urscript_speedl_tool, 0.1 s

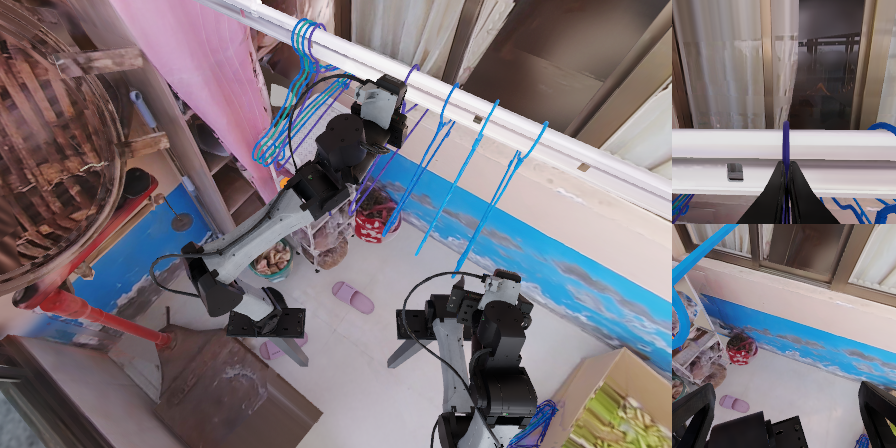R 296 722 219, 30 47 83, 95 -9 -29, 98. L 107 469 508, 54 -16 83, 84 0 -54, 5. Camera 2034, -2 89 45, 100 2 0

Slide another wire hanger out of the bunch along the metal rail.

speedl(in_tool([0.000, 0.000, 0.000, 0.00, 0.00, 0.00]), a=5) # right
rq_move(0) # right
speedl(in_tool([-0.030, -0.002, 0.013, -0.01, -0.06, 0.04]), a=5) # left
rq_move(176) # left
